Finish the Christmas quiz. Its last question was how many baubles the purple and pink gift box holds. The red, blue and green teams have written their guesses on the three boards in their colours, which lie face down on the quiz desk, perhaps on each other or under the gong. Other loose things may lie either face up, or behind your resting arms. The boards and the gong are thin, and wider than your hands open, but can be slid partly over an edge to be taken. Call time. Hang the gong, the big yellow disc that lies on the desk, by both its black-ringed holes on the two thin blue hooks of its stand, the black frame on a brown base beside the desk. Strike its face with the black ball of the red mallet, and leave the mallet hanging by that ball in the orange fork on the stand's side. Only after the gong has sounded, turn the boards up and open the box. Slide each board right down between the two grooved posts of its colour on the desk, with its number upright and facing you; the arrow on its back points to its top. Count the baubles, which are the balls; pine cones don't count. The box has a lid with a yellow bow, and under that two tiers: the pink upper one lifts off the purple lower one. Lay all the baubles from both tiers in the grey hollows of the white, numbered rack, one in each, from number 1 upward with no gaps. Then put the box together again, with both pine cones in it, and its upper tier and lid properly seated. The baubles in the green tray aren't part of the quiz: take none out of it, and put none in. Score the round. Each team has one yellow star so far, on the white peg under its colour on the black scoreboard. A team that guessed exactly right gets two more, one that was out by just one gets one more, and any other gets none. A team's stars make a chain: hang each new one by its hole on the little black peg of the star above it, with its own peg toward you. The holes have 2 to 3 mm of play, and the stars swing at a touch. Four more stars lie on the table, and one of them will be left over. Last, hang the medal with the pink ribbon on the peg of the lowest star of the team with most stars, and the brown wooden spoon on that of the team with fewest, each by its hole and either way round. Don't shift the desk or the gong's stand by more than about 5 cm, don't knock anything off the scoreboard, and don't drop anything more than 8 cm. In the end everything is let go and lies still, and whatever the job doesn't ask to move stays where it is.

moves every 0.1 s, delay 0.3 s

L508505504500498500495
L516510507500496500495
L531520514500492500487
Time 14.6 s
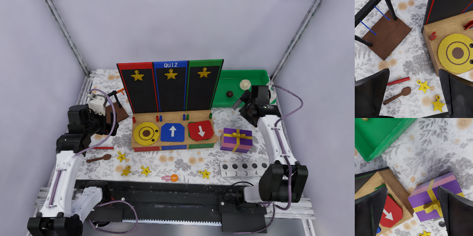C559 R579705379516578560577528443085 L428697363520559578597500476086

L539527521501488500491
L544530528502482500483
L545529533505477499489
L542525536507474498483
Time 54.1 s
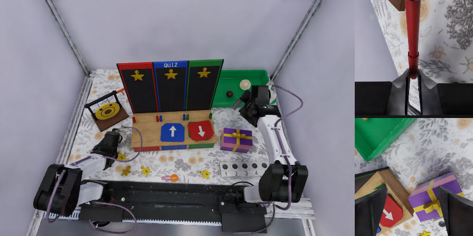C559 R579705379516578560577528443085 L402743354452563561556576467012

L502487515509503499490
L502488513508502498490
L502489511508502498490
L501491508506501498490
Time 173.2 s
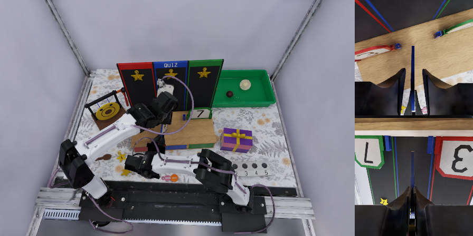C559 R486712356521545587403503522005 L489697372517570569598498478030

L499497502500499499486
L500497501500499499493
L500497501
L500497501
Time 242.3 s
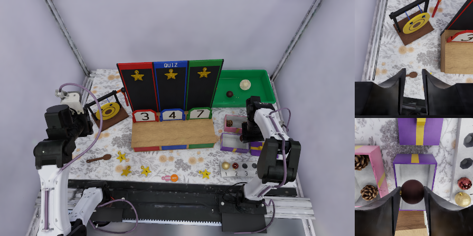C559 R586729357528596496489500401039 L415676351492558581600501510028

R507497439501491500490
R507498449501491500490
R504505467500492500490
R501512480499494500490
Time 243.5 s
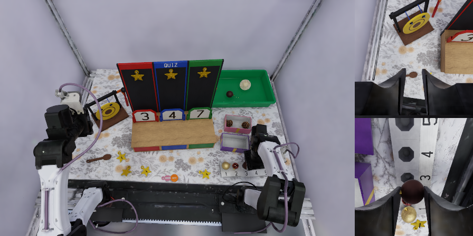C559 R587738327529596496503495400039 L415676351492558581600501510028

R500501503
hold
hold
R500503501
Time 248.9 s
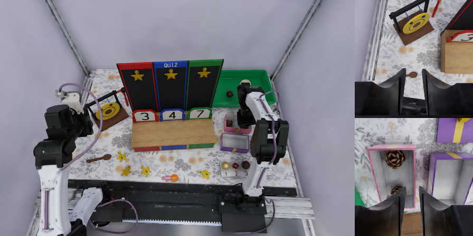C559 R586731377538593495487500401024 L415676351492558581600501510028

R498525497
R498523501
R498521504
R498515505
R498511504
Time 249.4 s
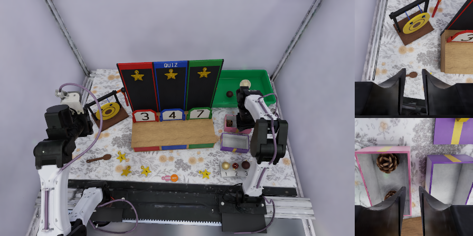C559 R586736374538592493487498401024 L415676351492558581600501510028

R498507502
R498505501
R498505499
R498504499
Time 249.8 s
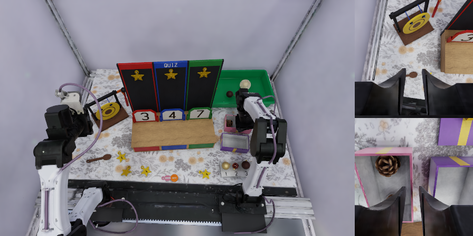C559 R586739375538593495487500401024 L415676351492558581600501510028

R498504499
R498502500
R498501500
hold
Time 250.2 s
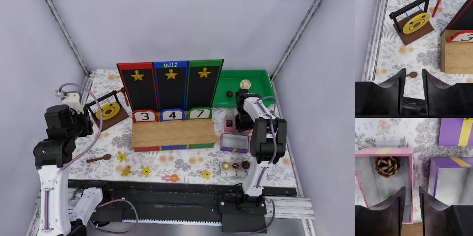C559 R586740375538593495487500401024 L415676351492558581600501510028

hold
hold
R499500500500500501476
R499500500500500501476
R499500500500500501486
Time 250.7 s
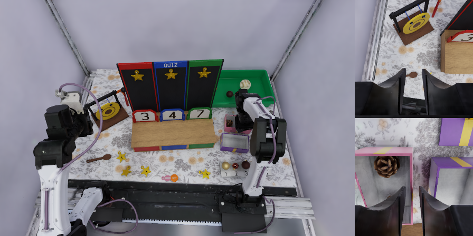C559 R586740375538593495488499401024 L415676351492558581600501510028

hold
hold
hold
R499490500
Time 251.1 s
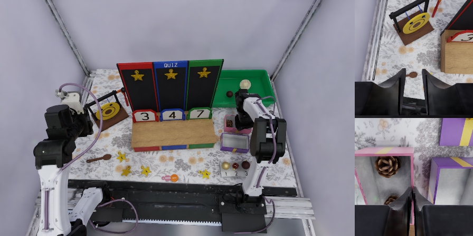C559 R586740375538593495488499401003 L415676351492558581600501510028

R499480500
R499468500
R500457501
R498447494
R496442484
R489436463
R483429450503501499497
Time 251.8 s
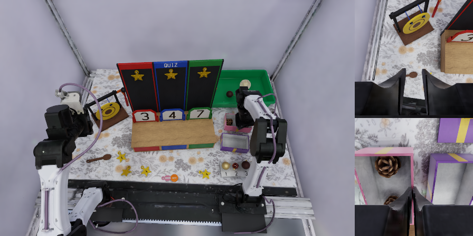C559 R585735376536593494488498401003 L415676351492558581600501510028

R479439441504502499497
R479456433503503498497
R485485438499504498497
R490502450498505498497
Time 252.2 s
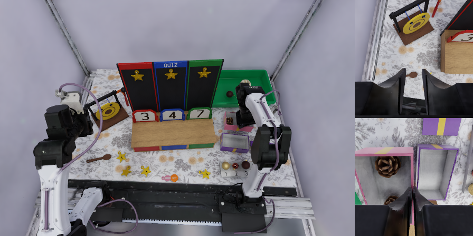C559 R580721369536593496491499400003 L415676351492558581600501510028

R498516472500506499497
R503523487502505499497
R506521499505505500497
R505517506507504500497
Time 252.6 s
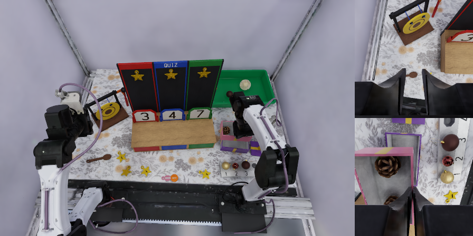C559 R574716351537593495492497400003 L415676351492558581600501510028

R504506509508503500497
R504499509507503500497
R504494507506503500497
R505493505505503499497
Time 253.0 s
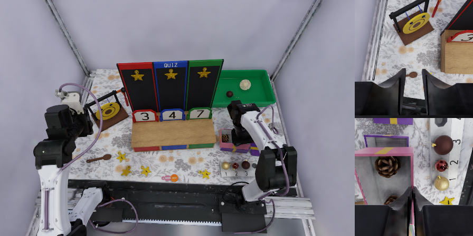C559 R574725347537592491491494401003 L415676351492558581600501510028

R505493504505504499497
R505493503505504499497
R505493503504503499497
R504494502504502499497
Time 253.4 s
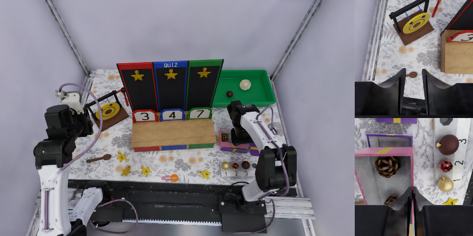C559 R574726349537593493491496400003 L415676351492558581600501510028

R503497501
R502499501
R502500501
R502501500
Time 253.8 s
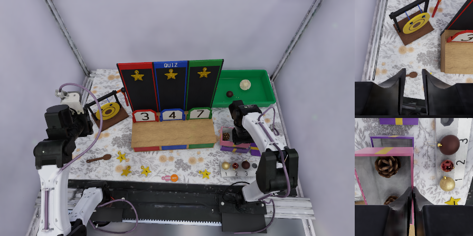C559 R574724349536593496489500401003 L415676351492558581600501510028

R502501500
R502501500
hold
hold
hold
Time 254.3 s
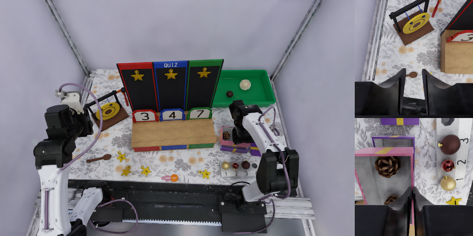C559 R574724349537593496488501401003 L415676351492558581600501510028

hold
hold
hold
R502504500
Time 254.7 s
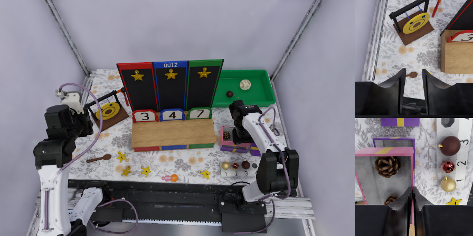C559 R575724349538593496488501401003 L415676351492558581600501510028

R505507499
R508510498500501501497
R509510499
R506506501
R502501503
R499498503
R499498502
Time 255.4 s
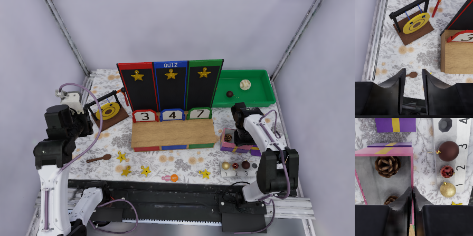C559 R577727348537593494486500401003 L415676351492558581600501510028

R499498501
R499498501
R499498500
R499498500
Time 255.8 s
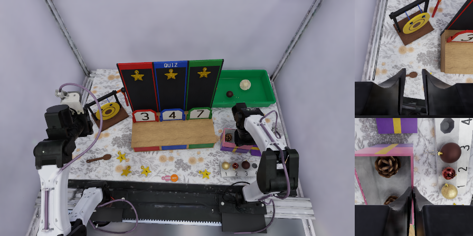C559 R578728348537593495486500401003 L415676351492558581600501510028

hold
hold
hold
hold
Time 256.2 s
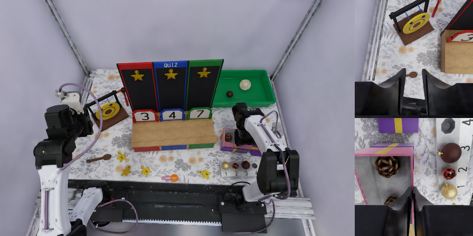C559 R578727349537593496487501401003 L415676351492558581600501510028

R499503500
R499505500
R499508500
R499510500
R499508500
R499505501
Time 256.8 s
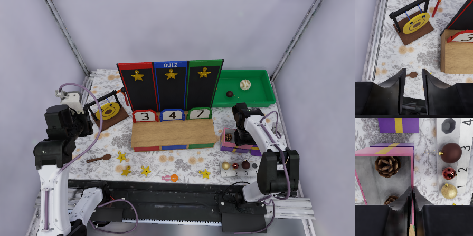C559 R578728349537593496487501401003 L415676351492558581600501510028

R499504501
R499504500
R499504500
R499504499
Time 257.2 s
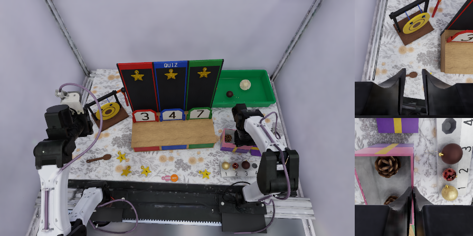C559 R578729348537593497487501401003 L415676351492558581600501510028

R499503499
R499503499
R499502499
R499502499
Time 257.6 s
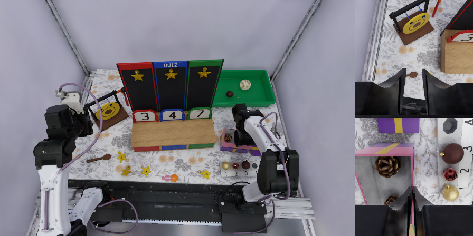C559 R578729349537593497487502401003 L415676351492558581600501510028

R499502500
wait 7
R500501500499500500520
R500501500499500500520
R500501500500500500518
R499497500
R500496500
R500496500
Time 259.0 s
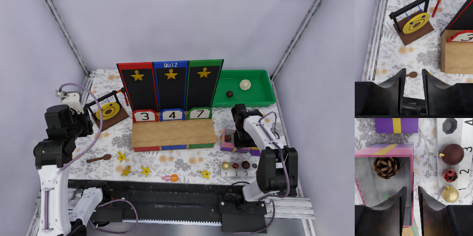C559 R578731348537593495487499401022 L415676351492558581600501510028

R500496500
R500496500
R500498499
hold
hold
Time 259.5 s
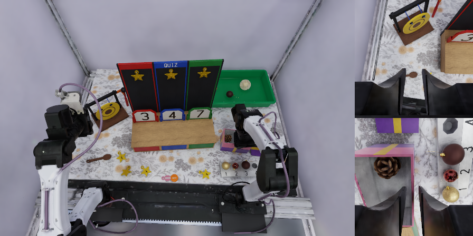C559 R578730349537593496487501401022 L415676351492558581600501510028

hold
hold
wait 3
R500490500
R500479500
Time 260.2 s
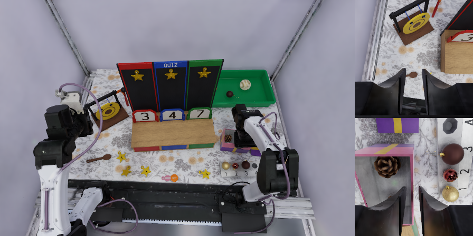C559 R578730348537593496487501401022 L415676351492558581600501510028

R500465500
R499453502
R504454500
R509461495
R525473493496500500505
R539479494495500500505
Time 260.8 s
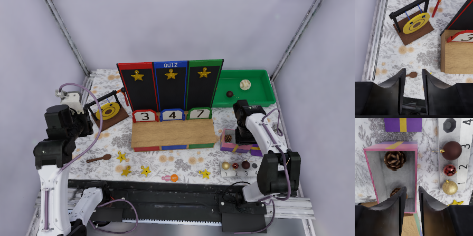C559 R578721350537593499487504401022 L415676351492558581600501510028

R557490499496499500509
R567498502497496500506
R569514506498494500509
R568527512499492499505
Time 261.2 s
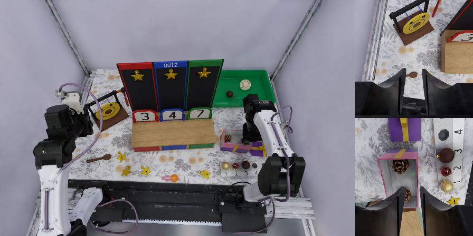C559 R585714350537593496483502402027 L415676351492558581600501510028

R555538514499491499506
R545544514499491500500
R528541514501492500500
R518538515502493499500
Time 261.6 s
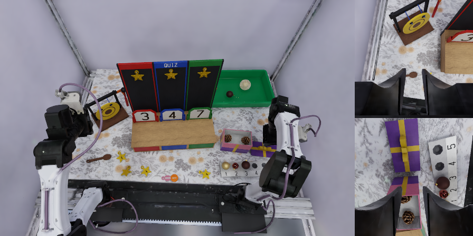C559 R607717347536593492479499402037 L415676351492558581600501510028

R509532513503494499500
R506526512503496499500
R506516511503497499500
R506509510502498499500
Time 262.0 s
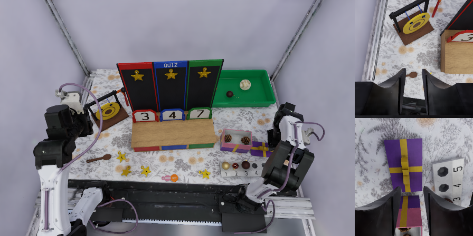C559 R614730347535593491484497401039 L415676351492558581600501510028

R505506508
R504505505
R504505504
R503505504
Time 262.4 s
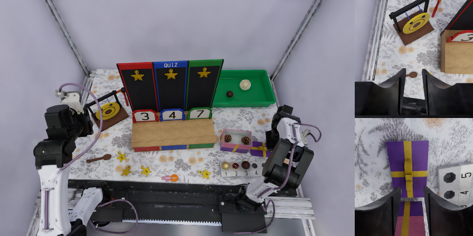C559 R615734349536593494486499401039 L415676351492558581600501510028

R503504503
R502502502
R502499502
R501498501
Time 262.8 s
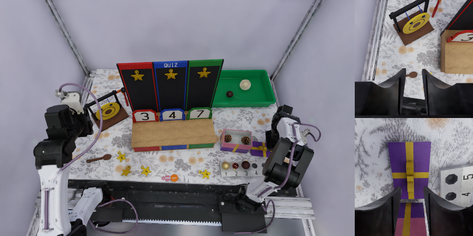C559 R615735350536593494486499401039 L415676351492558581600501510028

R501499501
hold
hold
hold
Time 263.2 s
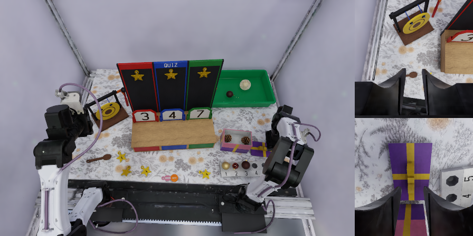C559 R616736350536593494487499401039 L415676351492558581600501510028

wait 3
R501506502
R502513503
R502519503
R501523500
R499524497
R499523497
R499516498
R499510498
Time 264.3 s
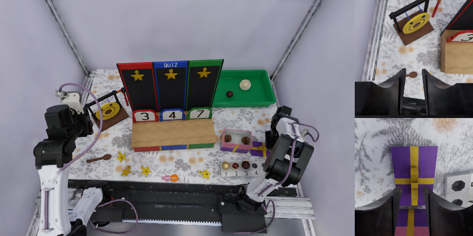C559 R617741351536593494487499401039 L415676351492558581600501510028

R499506497
R498505496
R498505495
R497505494
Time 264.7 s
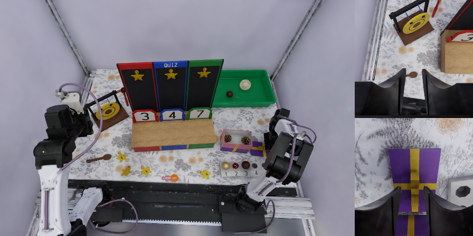C559 R617743352537593495487500401039 L415676351492558581600501510028

R497504495
R498503497
hold
hold
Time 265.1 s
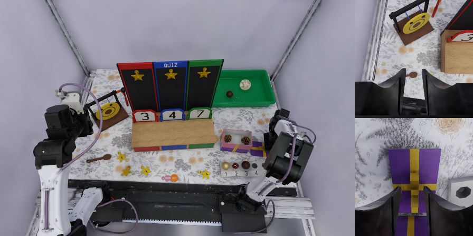C559 R617744351536593494487499401039 L415676351492558581600501510028

hold
R500500500500499500461
R500500500500499500461
R500500500500499500474
R500500500500500500488
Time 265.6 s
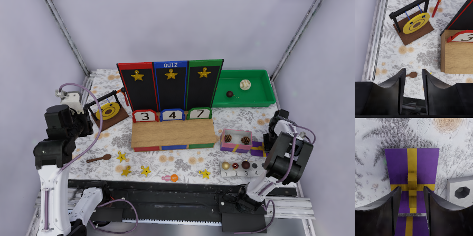C559 R617745351536593494487499401033 L415676351492558581600501510028

R500500500500500500488
R500500500500500500488
R500490500
R500480500
R500468499
R500456500
R498449492
R495447483503500498490
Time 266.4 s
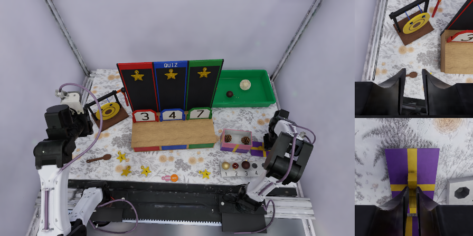C559 R616744350536593493487498401013 L415676351492558581600501510028

R486445463
R480443449500501501490
R469442441
R460443436497501503490
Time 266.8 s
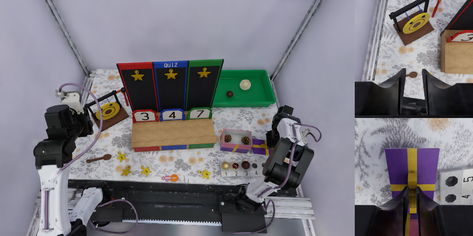C559 R615731348537593496488500401013 L415676351492558581600501510028

R452449445496501504490
R446453455495501504490
R445459479496502503490
R448465495497504502490
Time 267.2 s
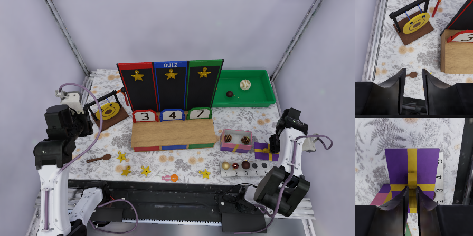C559 R606714333538593499488503401013 L415676351492558581600501510028

R451477515498506501490
R453487530498508500490
R459497547498509499490
R464503559500510498490
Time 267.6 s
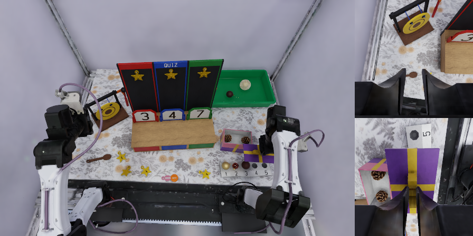C559 R589704332535594499494501400013 L415676351492558581600501510028

R475507555502509498490
R482510547503508498490
R492514530504506498490
R497518520505505498490
